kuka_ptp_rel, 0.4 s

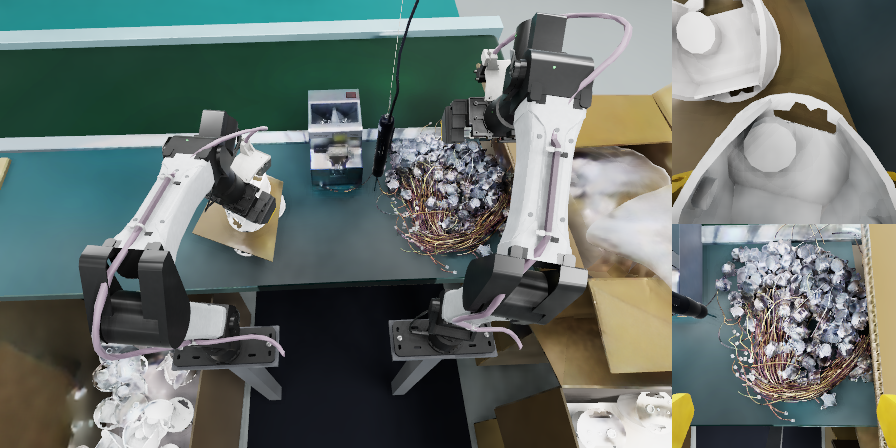R joints -14 77 98 -83 -6 -11, 279 -269 321, 48 0 -88, -2 -100 -1, 94. L joints -7 75 59 -59 6 22, 261 172 146, 24 -12 -96, -49 -87 -2, 83. Camera -199 -1 865, 49 -1 -87, -4 -100 -1

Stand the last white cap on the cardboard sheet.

R: GRIP(94.0)
L: PTP_REL {A1 2.27, A2 3.37, A3 -3.57, A4 6.04, A5 -0.68, A6 -2.49}
L: GRIP(76.3)
